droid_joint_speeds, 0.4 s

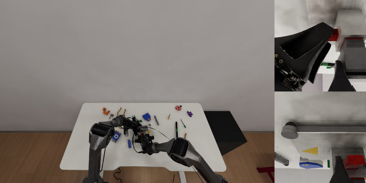R joints 58 136 -74 -91 31 -52, 340 48 52, 65 12 -75, -19 98 -1, 35. L joints -16 125 -70 -66 38 -62, 379 64 102, 11 -64 -76, 99 16 0, 36. Camera -49 76 1019, 67 2 -75, 1 -100 -2

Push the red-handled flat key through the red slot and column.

[0.00, 0.00, -0.01, 0.01, 0.01, -0.01, 0.64, -0.01, -0.01, 0.00, 0.02, -0.01, -0.03, 0.51]
